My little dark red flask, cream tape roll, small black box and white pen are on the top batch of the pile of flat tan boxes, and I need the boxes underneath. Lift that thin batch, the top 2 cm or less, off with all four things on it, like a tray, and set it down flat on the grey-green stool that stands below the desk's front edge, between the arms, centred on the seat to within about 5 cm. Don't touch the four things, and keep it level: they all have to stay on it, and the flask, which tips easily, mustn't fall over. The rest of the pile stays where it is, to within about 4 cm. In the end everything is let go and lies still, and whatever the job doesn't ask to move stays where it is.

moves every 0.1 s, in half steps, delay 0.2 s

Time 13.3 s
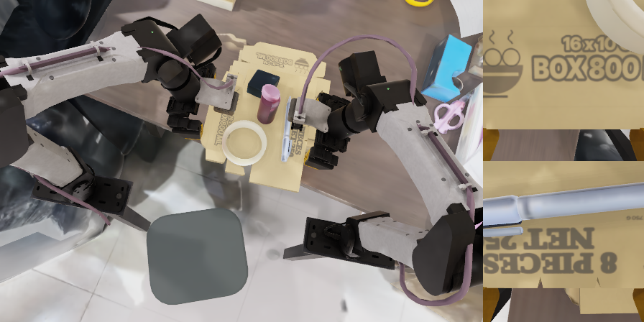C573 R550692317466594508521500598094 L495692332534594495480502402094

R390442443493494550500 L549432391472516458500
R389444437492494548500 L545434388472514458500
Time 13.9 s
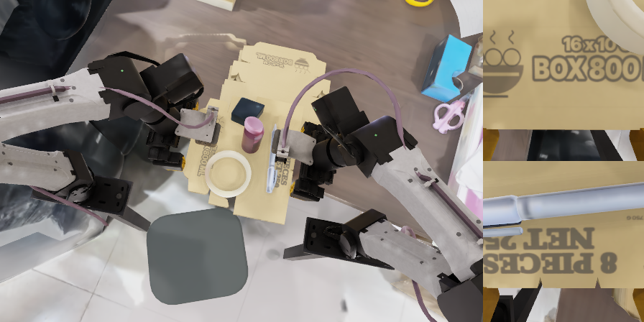C573 R541691299466594507520500598094 L486691314534594495482501402094

R402442453495504542500 L540440407477504465500
R404444450499506537500 L536444406480500467500
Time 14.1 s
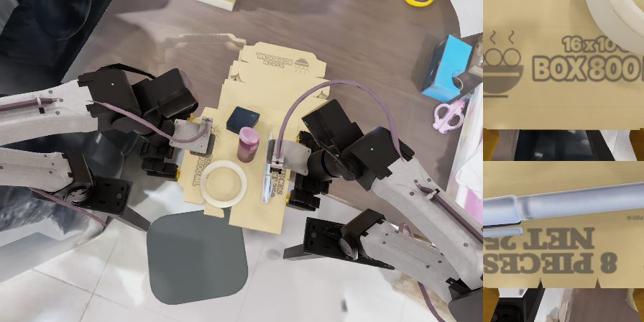C573 R539691294466594506519500598094 L484691308534594495482501402094

R401444445501510536500 L530444399482496469500
R403442446503514538500 L531444403484492468500
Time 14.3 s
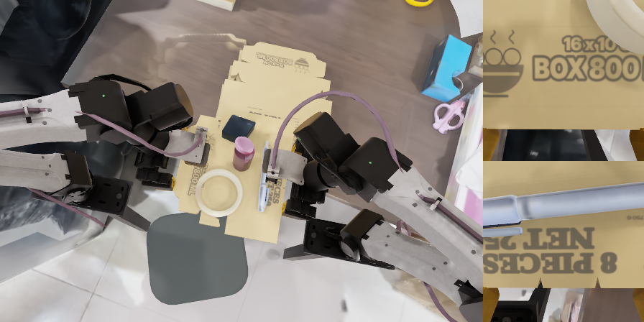C573 R537691291466594506519500598094 L482691305534594495483501402094

R406450454506518533500 L535446412486488468500
R409454460507522529500 L538446418488484468500
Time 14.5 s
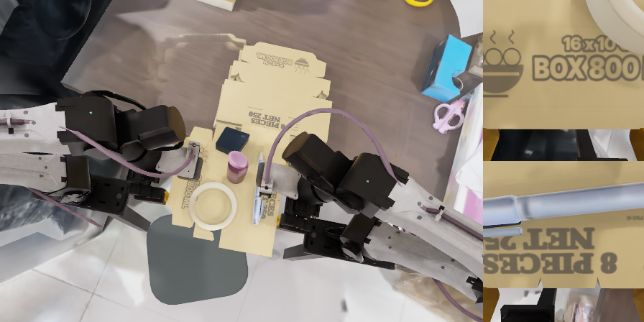C573 R534692283466594507518500598094 L479691296534594496483502401094

R408450462510526531500 L543454423493480471500
R406446466512528532500 L547462424497476472500
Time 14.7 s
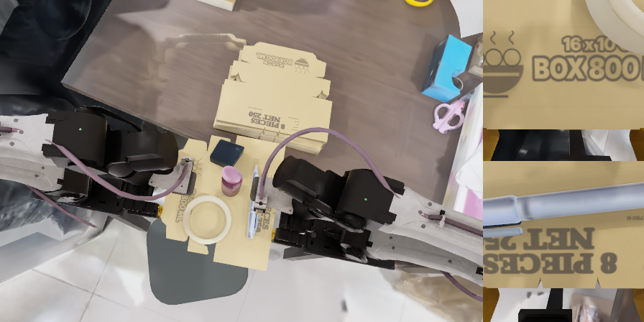C573 R532692278466594507518499598094 L477691291534594496483502401094

R402438465513530538500 L552458426497474470500
R398430466516532544500 L556454427498472466500
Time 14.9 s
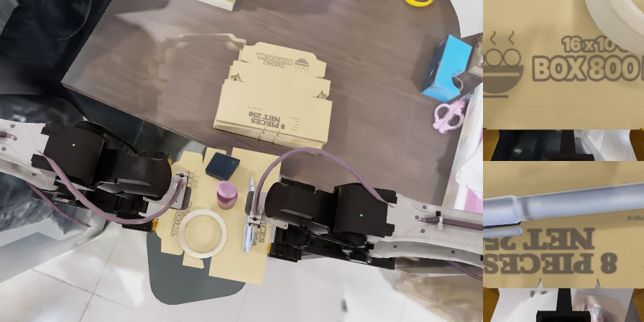C573 R529693270467594507518499598094 L474692283534594496483502401094

R405424491516532546500 L564448452498472464500
R403426491516532546500 L568446451497472462500
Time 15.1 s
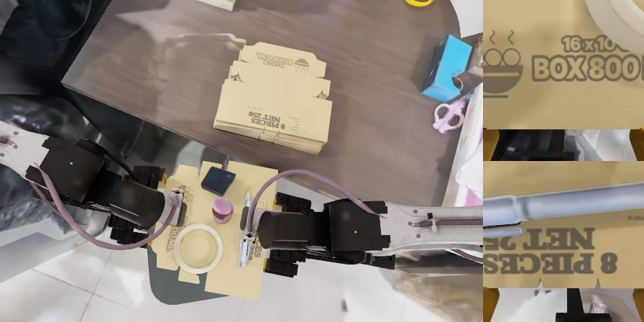C573 R528694263468594506518500598094 L472693276533594496483502401094

R401430483518530545500 L569444443498474458500
R404428497518532545500 L571442457498476458500
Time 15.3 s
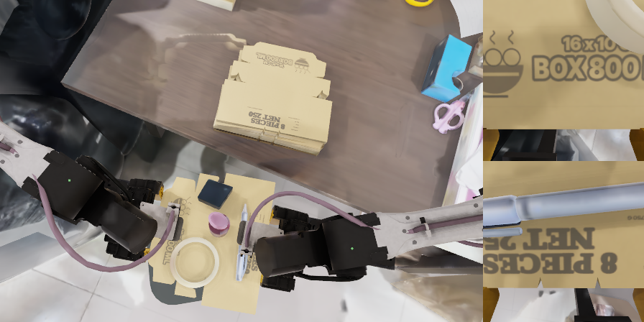C573 R526694257467594506518500598094 L471693270533594496483501401094

R402434499521530547500 L572452460500476457500
R400440496525528548500 L570464461507476458500
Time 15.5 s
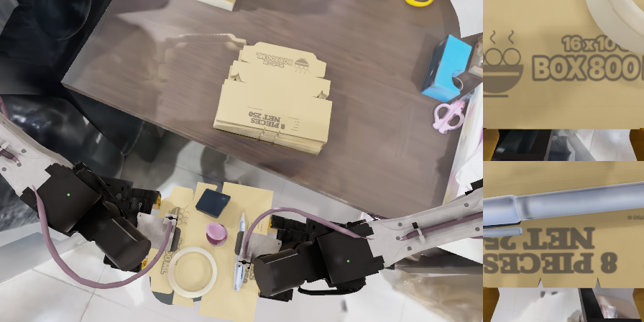C573 R526695254467594506518500598094 L470694267533594496483502401094

R397456494527528546500 L571474455507476458500
R398464498529528548500 L573478456508476454500
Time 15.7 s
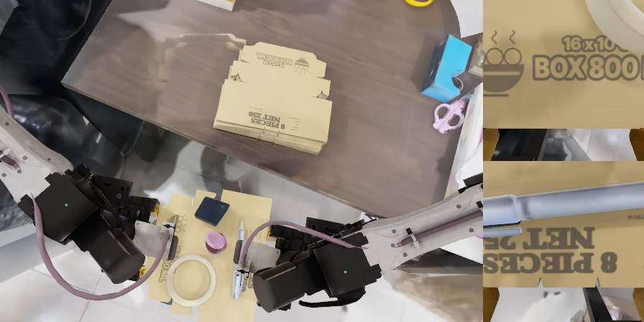C573 R525697249467594506518500598094 L469695262534594495483501401094

R399472506529526548500 L577484466508478452500
R401478514529526548500 L579492474508478452500
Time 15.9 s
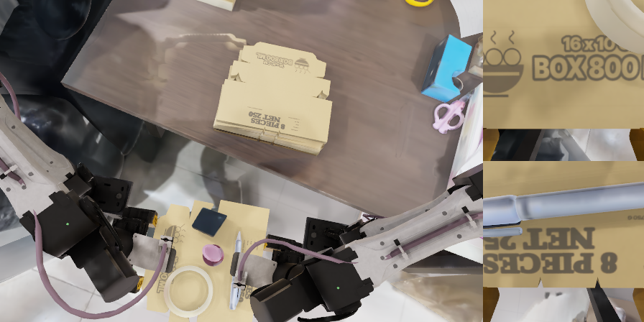C573 R524699245467594506518500598094 L468697258534594496483501401094

R405494525531524547500 L578504484510478453500
R408506529533524547500 L579514490512478453500
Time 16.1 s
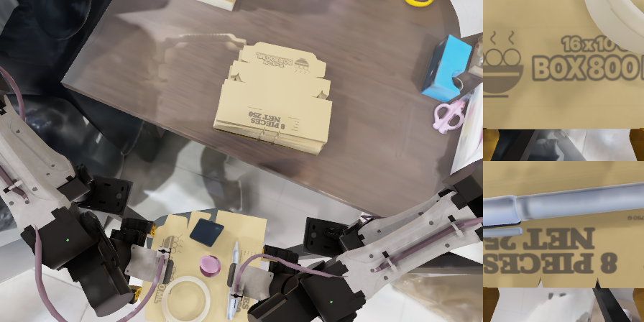C573 R522703239467594505518501598094 L467702252534594494483500402094

R411516536533522545500 L580524496512480453500
R412522540532522543500 L582530501512480453500
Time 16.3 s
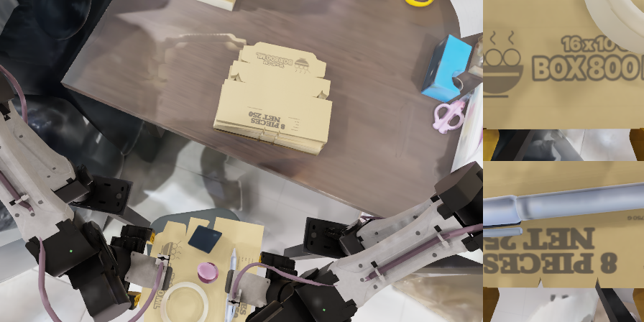C573 R522708237467594505518501598094 L466707250533594494483500402094

R413514544532522543500 L582522503512482455500
R414516544532520541500 L582522505512482455500
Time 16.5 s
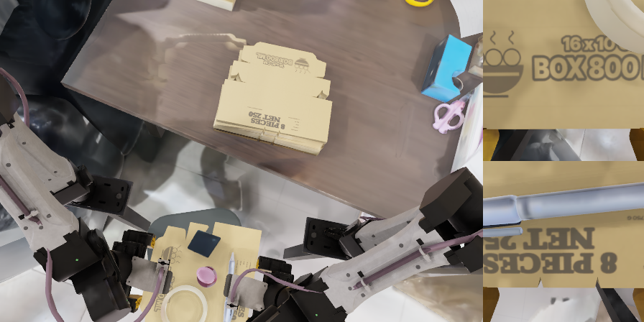C573 R521714235466594505518501598094 L465713248534594494483500402094

R414520542530520541500 L582526503512482455500
R414528540530518541500 L580534502510484455500
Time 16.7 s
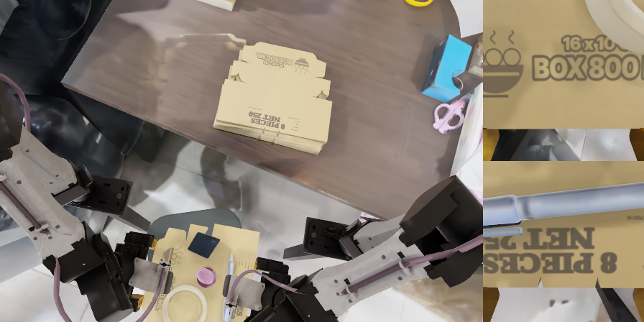C573 R521720235467594506518500598094 L465720248533594495483501402094

R416502542530518541500 L582508503510484455500
R416504544530518539500 L582508505511484457500
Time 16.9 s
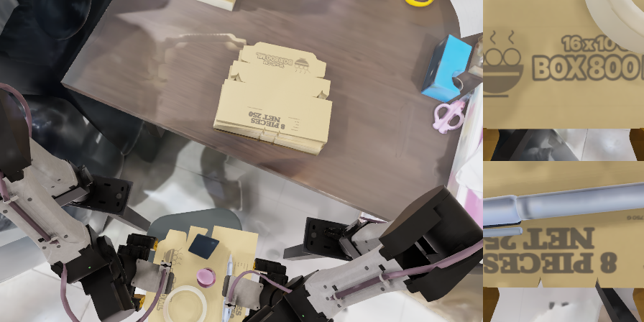C573 R521725235466594506518500598094 L465724248533594495483501402094

R416516540528518540500 L582520501509484458500
R416534540527516538500 L579538500509486460500
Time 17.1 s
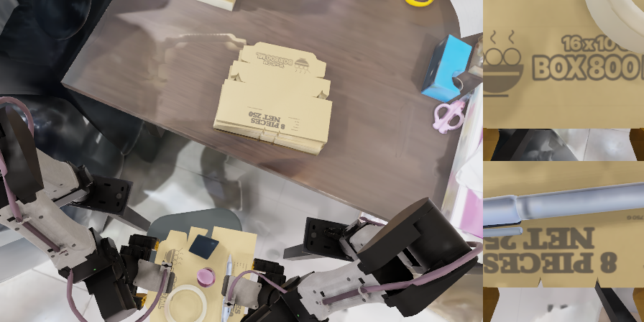C573 R520731235466594507518499598094 L465730248534594496483502402094

R418508539527518538500 L579512500509486458500
R408506533523516538500 L580514496507486458500
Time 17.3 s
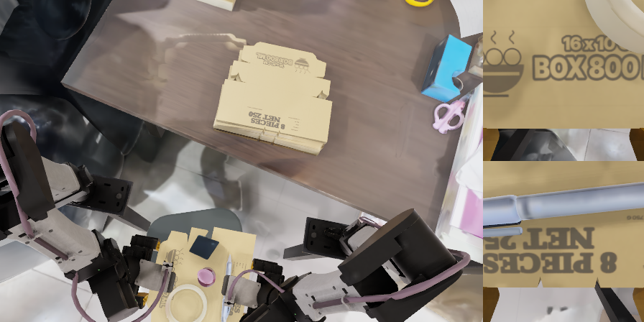C573 R520738235466594507518499598094 L465736248534594496483502402094

R396516523518516542500 L582526491505486460500
R389530518516516542500 L581542489505486460500
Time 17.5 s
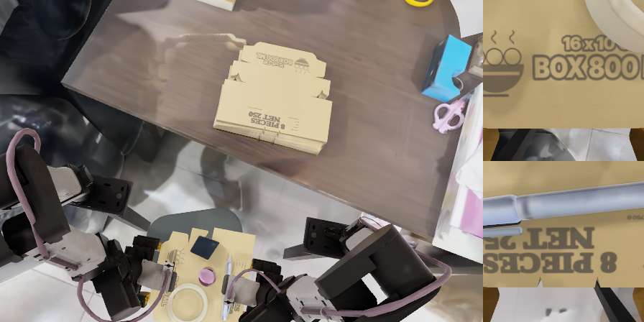C573 R521742235467594507518499598094 L465741248534594496483502402094

R391534524518516542500 L588544490505486458500
R391538526518516542500 L593544487503486459500
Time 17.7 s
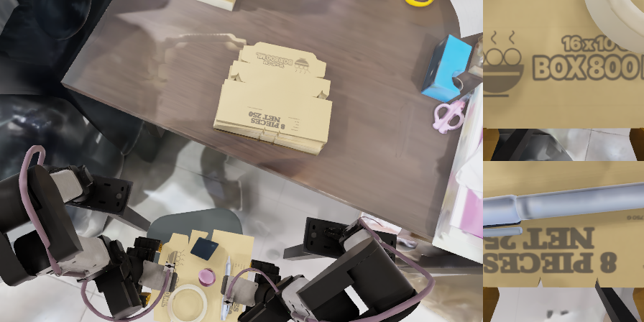C573 R520748234466594506518500598094 L464746248534594495483501402094

R389540528518516542500 L597544484503486459500
R390544530520516541500 L595548487503486459500
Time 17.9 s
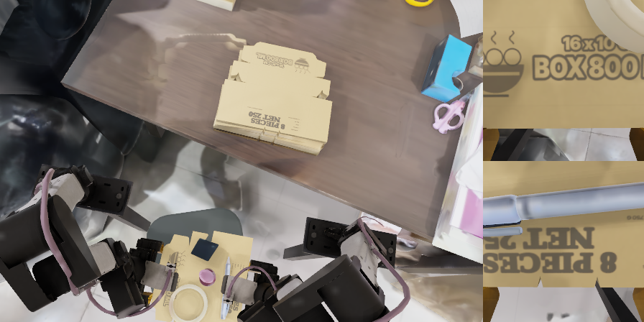C573 R520755234466594505517501598094 L464753248534594494483500402094

R388546533518514542500 L595552485501488459500
R388536531518514542500 L593544487501488459500
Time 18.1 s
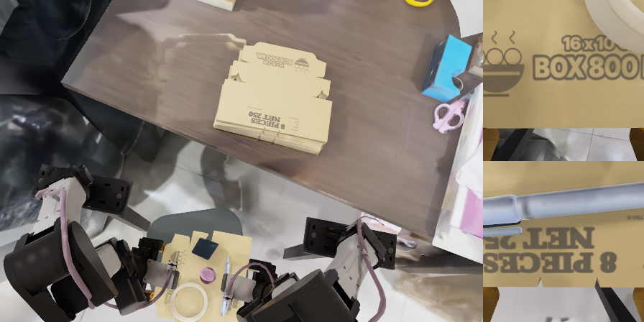C573 R520761235466594505518501598094 L464759249534594495483500401094

R389536538520514541500 L592544493503488459500
R388538543520512541500 L591548500503490459500
